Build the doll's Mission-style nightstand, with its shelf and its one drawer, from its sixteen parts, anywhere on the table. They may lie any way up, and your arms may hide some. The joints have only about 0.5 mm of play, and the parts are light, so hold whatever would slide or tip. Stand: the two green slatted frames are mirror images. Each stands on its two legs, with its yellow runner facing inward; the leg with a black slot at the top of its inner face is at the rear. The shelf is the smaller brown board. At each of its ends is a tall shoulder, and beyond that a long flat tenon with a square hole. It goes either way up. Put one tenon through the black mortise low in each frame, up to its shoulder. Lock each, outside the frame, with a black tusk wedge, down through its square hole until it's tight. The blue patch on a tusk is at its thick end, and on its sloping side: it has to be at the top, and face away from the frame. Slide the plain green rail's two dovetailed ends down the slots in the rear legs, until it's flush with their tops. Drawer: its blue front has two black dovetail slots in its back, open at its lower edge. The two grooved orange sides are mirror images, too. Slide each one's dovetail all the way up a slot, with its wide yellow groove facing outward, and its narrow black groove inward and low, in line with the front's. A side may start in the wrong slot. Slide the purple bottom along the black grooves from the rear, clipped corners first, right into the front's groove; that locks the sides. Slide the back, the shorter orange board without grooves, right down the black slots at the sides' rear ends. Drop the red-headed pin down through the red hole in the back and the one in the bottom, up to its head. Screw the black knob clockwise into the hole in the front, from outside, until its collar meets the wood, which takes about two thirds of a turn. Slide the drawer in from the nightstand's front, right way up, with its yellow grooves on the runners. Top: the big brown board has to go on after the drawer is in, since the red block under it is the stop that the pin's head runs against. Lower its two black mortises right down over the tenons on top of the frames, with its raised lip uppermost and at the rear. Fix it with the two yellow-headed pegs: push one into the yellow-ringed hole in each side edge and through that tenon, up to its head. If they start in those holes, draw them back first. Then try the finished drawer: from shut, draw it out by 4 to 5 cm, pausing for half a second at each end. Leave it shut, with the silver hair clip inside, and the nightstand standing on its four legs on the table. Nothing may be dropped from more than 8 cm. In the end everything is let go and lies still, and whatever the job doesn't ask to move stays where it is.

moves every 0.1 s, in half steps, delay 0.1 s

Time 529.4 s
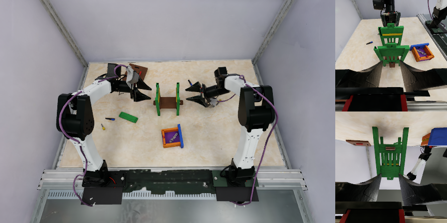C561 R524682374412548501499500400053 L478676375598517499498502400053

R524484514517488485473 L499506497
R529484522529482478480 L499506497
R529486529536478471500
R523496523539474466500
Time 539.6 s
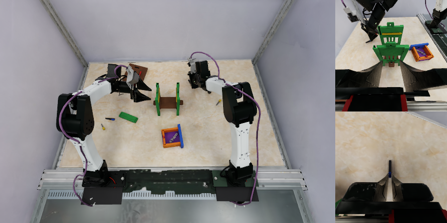C561 R535704415474566570594500535007 L478677374598518499498501400053

R498474506
hold
R499520494
R498520496
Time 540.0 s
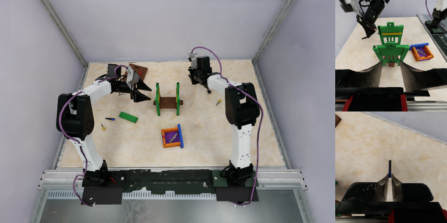C561 R535699416473563573594500535007 L478677374598518499498501400053

R499520494
R499520494
R501520496
R501520496
R499518497
R498518496
R498518496
R495500489491504503493 L500478500
R494482484486510507493 L501458498
R491470477478518514494 L501442498
R490454479475524519494 L501428503
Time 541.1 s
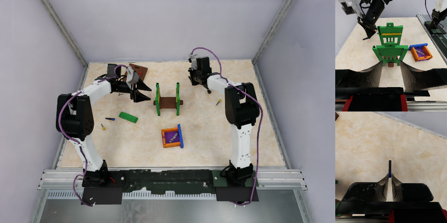C561 R535701414474567569595504532007 L478674373598518498498500400053

R487446479476526522494 L501428503
R488446475474528521494 L500434500
R488454468471528522493 L499438497
R487458465470530523493 L499438497494500501500
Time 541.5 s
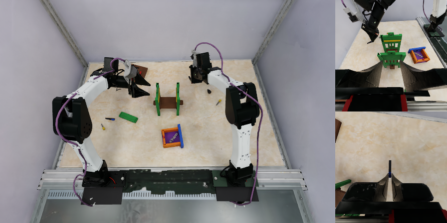C561 R534696412475573564597516519007 L478664374598517499499503400053

R486458464470530523493 L501436498
R486460464470530523493 L499434497
R486460464470528523493 L504440493494496501500
R487464465470528523493 L511446491493490503500
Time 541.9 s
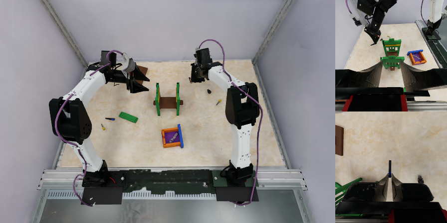C561 R533693408476578558597526504007 L478657375598517499499502400053

R487468465470528523493 L519452486492482504500
R488474463467530524493 L528458487494476506500
R490478464466530523493 L536466493494468506500
R490480464466530523493 L538470501494460506500
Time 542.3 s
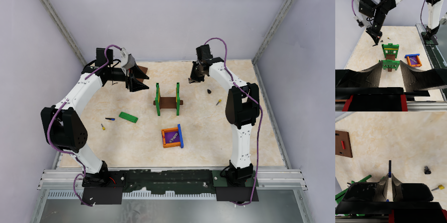C561 R531689405475582551593535489007 L480649370598519505506499400053

R491486463466530523493 L539474507492454504500
R491488460464528522493 L538474511492450504500
R491488460464528522493 L537476513492448504500
R492484466466530523493 L536480515494446506500
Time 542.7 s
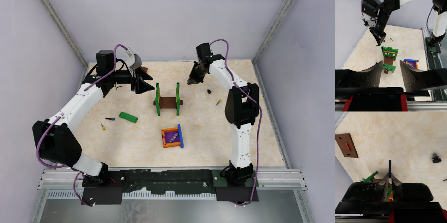C561 R529688400472587541585542470007 L486644366594524523525496403053

R493484464466530523493 L532488514494444506500
R491484463466530523493 L529492514492444504500
R490482464466530523493 L528496516492442504500
R490482464466528523493 L527496518494442506500
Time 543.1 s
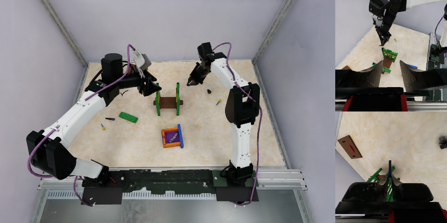C561 R528686396468589532576545452007 L492641363587529540544493410053

R490482464464528524493 L526500515494442506500
R490484464464528524493 L523504513494442506500
R488484463464530524493 L520508513492440504500
R488484463464530524493 L517510511491440506500
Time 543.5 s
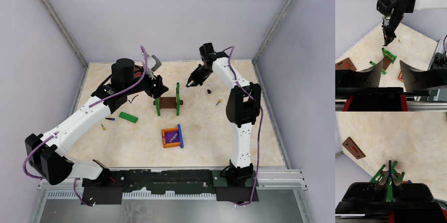C561 R527685393462589525564545437007 L499642361575534556562493421053

R488486461463528523493 L517510511492440504500
R490488454461528522493 L517508511494440506500
R491488453461528522493 L520504513495440504500
R490488450461528522493 L525506517497440505500
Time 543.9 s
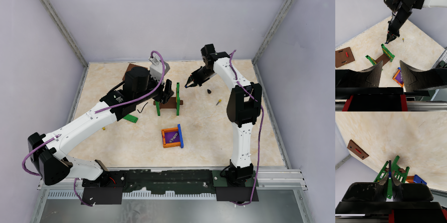C561 R525685390456588518550541424007 L503644357561540569577493436053

R489480452463528523493 L525514517496440507500
R490470454466528525493 L523522513496440507500
R488462456469530525493 L521526509496438507500
R489454459471530526493 L520528506496438507500
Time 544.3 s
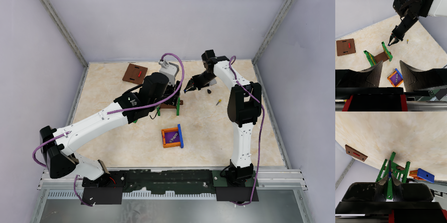C561 R524689384450586508536529411007 L508647355543545578589494454053

R488450463473530525493 L521530504496438507500
R487452469475530527493 L519536503496440507500
R487458469474530528493 L517546499496440509500
R485462468474530528493 L515552496498440511500
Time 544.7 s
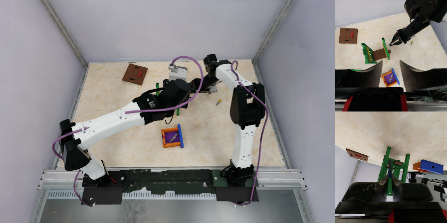C561 R523688380444583504523520405007 L513650354526549583596495473053

R486464471475526527493 L509570497501450510500
R486464474479524524493 L501586498503458509500
R490460483485518519493 L491572503504470508500
R491462484489516517493 L489576509507478507500
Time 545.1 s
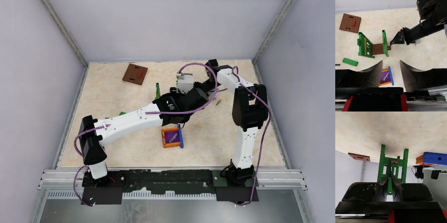C561 R522689377437578502509509401007 L517659352509553584600497491053

R491466482487512515493 L493582510507484507500
R492470480488512514493 L498588511509488508500
R493468481491508513493 L506562513509490504500
R493470481492506512493 L509550516512492501500
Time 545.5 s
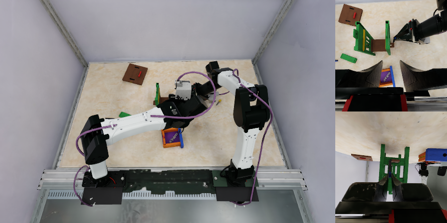C561 R521689376433575502502505400007 L514671351503555584600500496053

R495472482493504510493 L509542516512492501500
R495472482494504508493 L506546516511492502500
R495474482494504508493 L504542515511492502500
R495474482496504507493 L506538516511492502500
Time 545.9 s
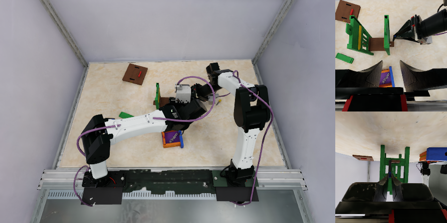C561 R521690376432574503500503400007 L515674351504554584600499496053

R497472483496502507493 L503540514511492505500
R497472483496502507493 L503538514511492505500
R497470483496502507493 L500540514510492507500
R495472482496502507493 L500538514510492507500
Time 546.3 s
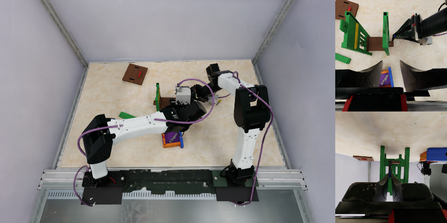C561 R521691376432573503498503400007 L515678351505554584600498496053

R497472483496502507493 L500532514510492507500
R498470482496500507493 L498526513510492507500
R497468483497500505493 L497522512510492507500
R497468483497500505493 L497520512509492508500
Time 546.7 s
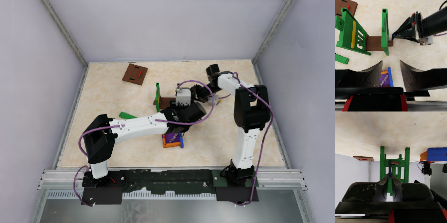C561 R521691376431573503498502400007 L516679351505553584600497496053

R497470483497500505493 L495520511509492508500
R498480484 L495520511509492508500
R501494488494500501493 L496518509507492507500
R502506494 L497510508507494504500
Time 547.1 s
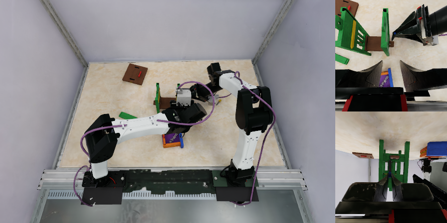C561 R521686374429571503498502400007 L515682352502552585600500498053

R501508498
R502508501 L500494500
R501508503 L501494498
R501508503 L502498497
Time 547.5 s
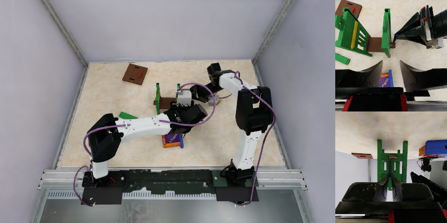C561 R521686374430571502498501400007 L515682353500550587600501500053

R501506503
R501506503
R501506503
R501506503
R501506503
R496506499
R492506497
R491508496500502500493
R487506494
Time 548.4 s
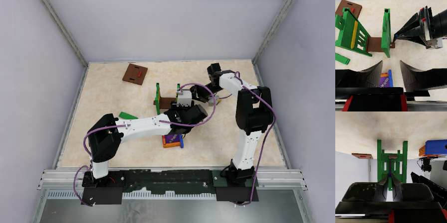C561 R521687373430571502497500400007 L515682353500550587600501500053

R484502494502504501493
R482496495
R484494494504504501493
R483494493
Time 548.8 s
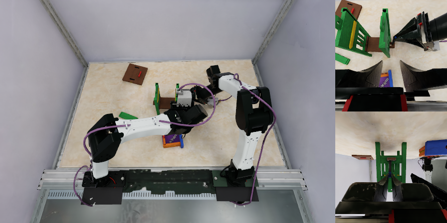C561 R520688373429570502495498400007 L515682353500550587600501500053

R487494494
R487494494
R492494494
R492494494
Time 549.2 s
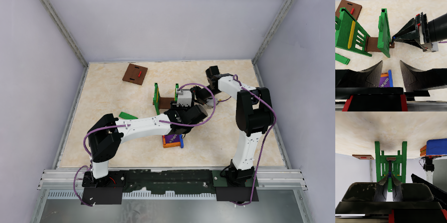C561 R519688372429570503493498400007 L515682353500550587600501500053

R492494494
R492494494
R493494496
R498494499
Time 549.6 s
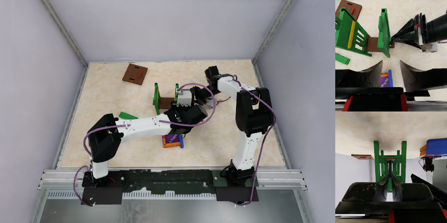C561 R518688371429570503494498400007 L515682353500550587600501500053

R503492502
R503494502
R503494502
R502496504
